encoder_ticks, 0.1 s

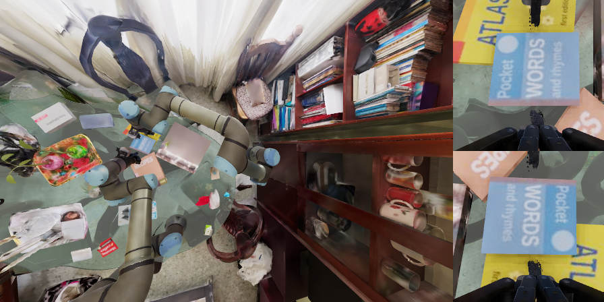R joints 126 -39 57 -107 -76 90, 620 136 48, -12 23 -97, 88 47 0, 0. L joints 75 -73 117 -147 -99 -142, 548 268 58, 12 -23 -96, -88 -48 0, 0. Camera 367 -52 996, -17 -16 -97, -59 -77 23
3477,1608,2692,826,1187,3069,0,2897,1221,3378,379,919,428,0

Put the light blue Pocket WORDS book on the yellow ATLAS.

3477,1608,2692,825,1187,3068,0,2898,1223,3381,374,919,429,0
